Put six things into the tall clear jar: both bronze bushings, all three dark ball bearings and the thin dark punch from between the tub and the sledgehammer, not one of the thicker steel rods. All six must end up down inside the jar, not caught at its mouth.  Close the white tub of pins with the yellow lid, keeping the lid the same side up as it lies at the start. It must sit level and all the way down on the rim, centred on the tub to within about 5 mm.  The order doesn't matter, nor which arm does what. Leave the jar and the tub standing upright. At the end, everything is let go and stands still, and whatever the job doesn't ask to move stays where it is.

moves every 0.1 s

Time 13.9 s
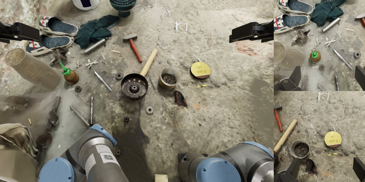C568 R575582321497587549600502502088 L416584322500587549600499500088

L508510503
L515520507
L528540512495494498467
L533552514490488497467
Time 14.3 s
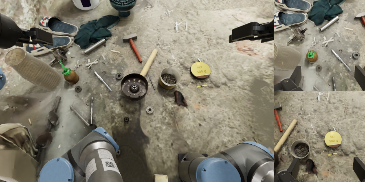C568 R575582321497587549600502502088 L422593325499589546600498505078

L539564516486484496468
L539565516487485496486
L540566516488486496500
L540566516489487497500
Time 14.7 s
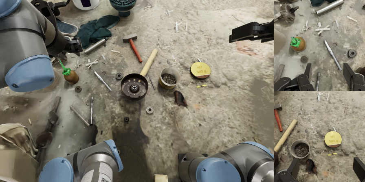C568 R575582321497587549600502502088 L436617331497595531597496524055

L539566516489487497500
L539566516489488497500
L539566516489487497500
L540566516489487497500
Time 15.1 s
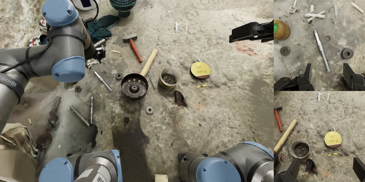C568 R575582321497587549600502502088 L449638336496598518593496538055

L540565516490488497500
L540564517491490497500
L539562517493491498500
L538561516493491498500
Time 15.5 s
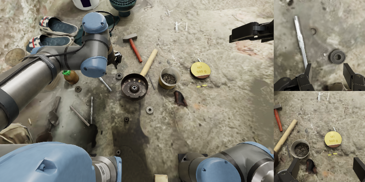C568 R575582321497587549600502502088 L465664343498600505585499552055

L530547512494493498500
L523536510495495498500
L511517506498498499500
L505508503
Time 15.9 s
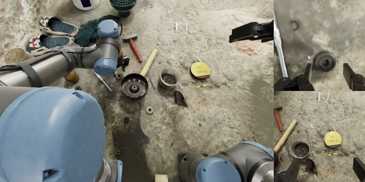C568 R575582321497587549600502502088 L472676346500600500582500557055

hold
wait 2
L500510499
L499520498
L499524497
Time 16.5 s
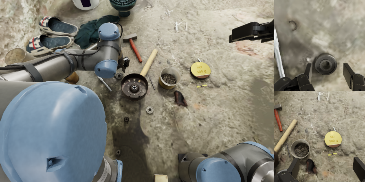C568 R575582321497587549600502502088 L472680346500600500582500557055

L499520498
L500511500500499500460
L500506500500499500460
L500501500500499500460
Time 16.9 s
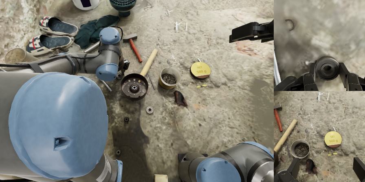C568 R575582321497587549600502502088 L472684346500600501582500557042

L499501499499500500460
L499501499499500500460
L500501499499500500460
hold
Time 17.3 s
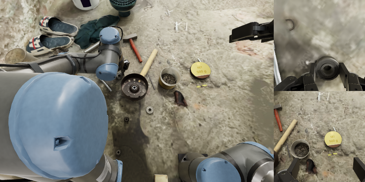C568 R575582321497587549600502502088 L472684345500600500582500557042

hold
L498488500
L496474500
L484454500500502500490
L472444499501503500490
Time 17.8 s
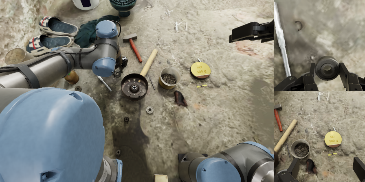C568 R575582321497587549600502502088 L469673345500600499583501556042

L461439499501504500490
L458439498501504500490
L455440498500504500490
L453441497500505500490
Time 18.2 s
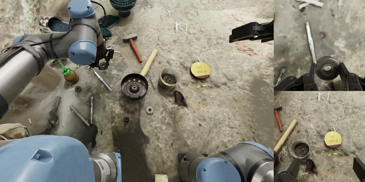C568 R575582321497587549600502502088 L454652344500600499585500552042

L450444498500505500490
L448446497501505500490
L445450497501504500490
L443452496501504500490
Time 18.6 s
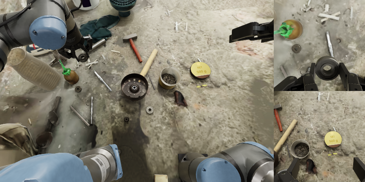C568 R575582321497587549600502502088 L434633342500600500588500547042

L439458496500505500490
L437462495500505500490
L432471495500505500490
L430476495500505500490
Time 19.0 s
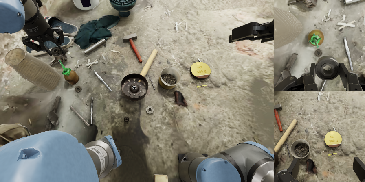C568 R575582321497587549600502502088 L411620340500600500591500541042

L428484495500505500490
L427490495500504500490
L429497495500503500490
L432500495500503500490
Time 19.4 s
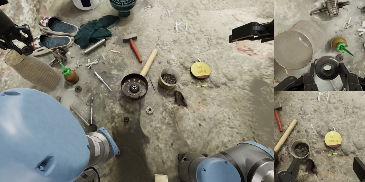C568 R575582321497587549600502502088 L385617338500600500593500536042

L447502496
L460502497500502500490
L480501499
L491500500
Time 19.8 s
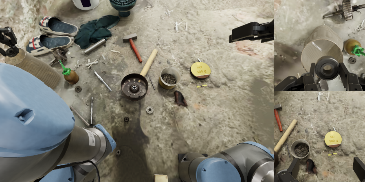C568 R575582321497587549600502502088 L372618337501600499594500534042

hold
hold
L495507502
L492514504
L493513504501500501514
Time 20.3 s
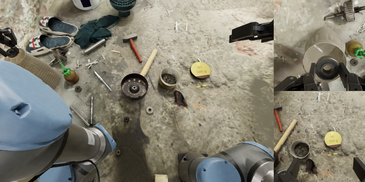C568 R575582321497587549600502502088 L371620338500600500594500534042

L497506501500500501511
L500501499500500500511
L501500499500500500505
hold
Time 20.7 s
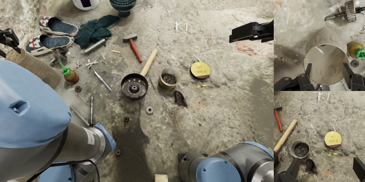C568 R575582321497587549600502502088 L370621338500600500594500534052

hold
hold
L508493497
L515487495
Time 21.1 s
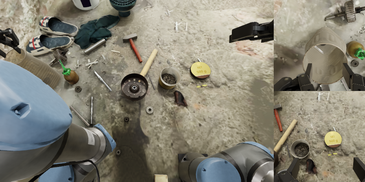C568 R575582321497587549600502502088 L372620338500600500594500534052

L535485490
L549488486
L565493481501499500500
L569495479
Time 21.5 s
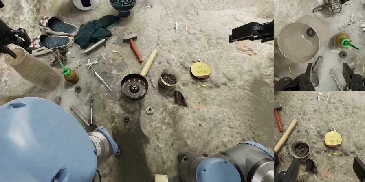C568 R575582321497587549600502502088 L390616333500600501594500535052

L572500478502499501500
L572502478
L571508479502499501500
L570511479502499500500
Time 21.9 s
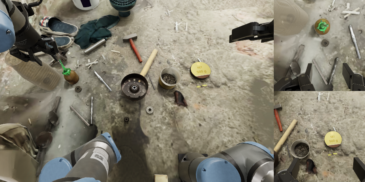C568 R575582321497587549600502502088 L416617325499600503593500536052

L569517479502499500500
L569520480502499501500
L567525480502499501500
L566528480502498501500
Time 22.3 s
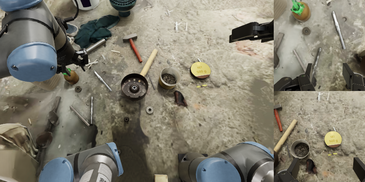C568 R575582321497587549600502502088 L438624318498600505593500537052

L565530480502499501500
L565531481502499501500
L564532481502499501500
L564532481
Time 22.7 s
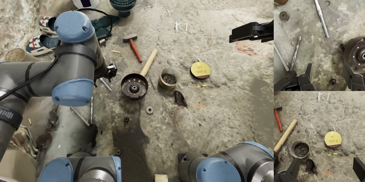C568 R575582321497587549600502502088 L462635311496600508592500539052

L565533480502499500500
L565533480502499500500
L564534480502498501500
L563535481
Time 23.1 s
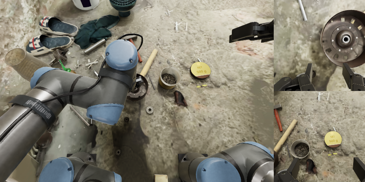C568 R575582321497587549600502502088 L488648304496599510591500541052

L561539481502498501500
L559543482503499501500
L551549484
L544552486
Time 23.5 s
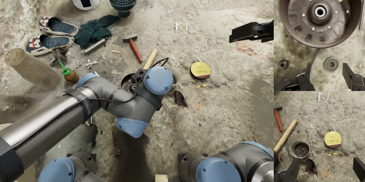C568 R575582321497587549600502502088 L509664298494599513591500542052

L527547490
L515539494
L503521498
L501509499
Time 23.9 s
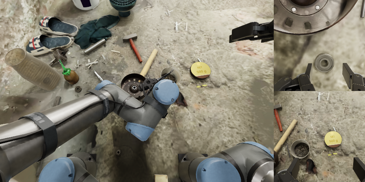C568 R575582321497587549600502502088 L514676296494599513591500542052

hold
hold
L500510498
L499518497
L499523498
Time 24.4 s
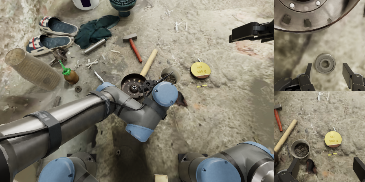C568 R575582321497587549600502502088 L514679295494599513591500542052

L498519499
L499516500
L498514500
L499509501499499500460
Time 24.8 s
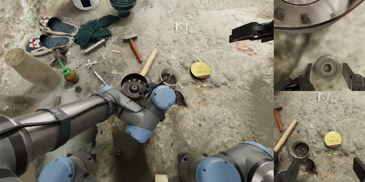C568 R575582321497587549600502502088 L514685295494599513591500542052

L499504501499499500460
L500500500500499500460
hold
L500500500
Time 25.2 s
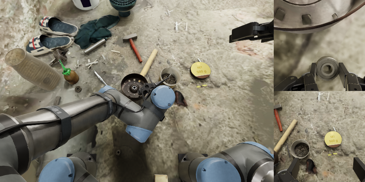C568 R575582321497587549600502502088 L514685295494599513590500543040

hold
L499499499500501500514
hold
hold
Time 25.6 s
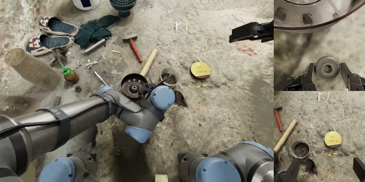C568 R575582321497587549600502502088 L513685295494599513591500542050

L500500501500500500493
L500500501500500500486
L500500501500500500487
hold
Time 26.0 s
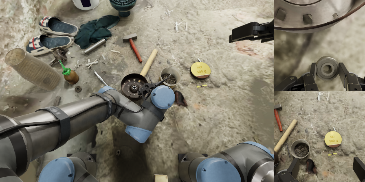C568 R575582321497587549600502502088 L513685295494599513591500542040

hold
L501485499
L502470497
L500446498
L497434499
